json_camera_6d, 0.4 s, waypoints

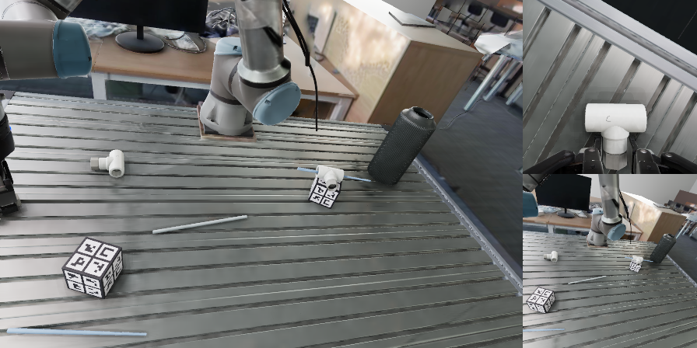R -447 47 558, -24 73 64, -63 -62 47, 28. Camera 519, 23 -73 -64
{"arm": {"position": [-0.447, 0.047, 0.558], "rotation": [-0.735, 0.291, -0.612, -0.634, -0.615, 0.469], "gripper": 0.028}}

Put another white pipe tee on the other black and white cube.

{"arm": {"position": [-0.405, 0.034, 0.523], "rotation": [-0.520, 0.463, -0.718, -0.822, -0.502, 0.271], "gripper": 0.000}}
